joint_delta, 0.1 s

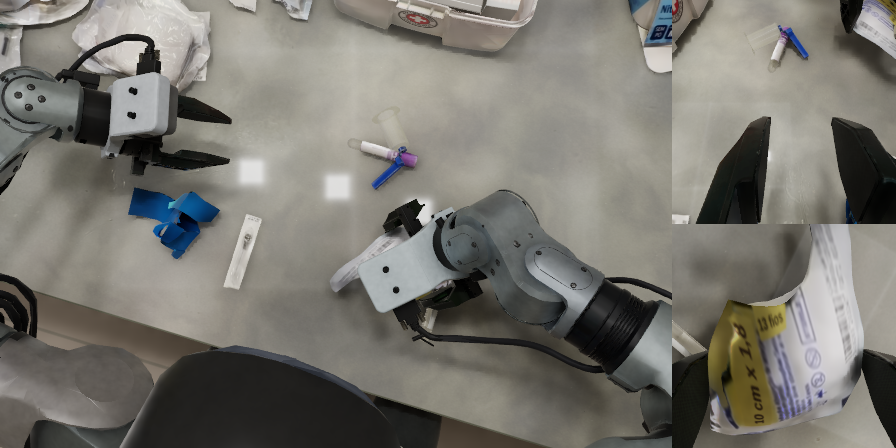R joints -76 -55 75 -23 9 18 66, 186 -52 45, -23 27 -93, 72 69 2, 77. L joints -52 99 -72 -2 -68 -18 -55, 238 167 110, 20 -83 -52, -96 -26 4, 35. Camera 155 4 714, 7 5 -100, 31 -95 -2

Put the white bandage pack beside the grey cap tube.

R545329490564466164522478 L500500500500500500500501
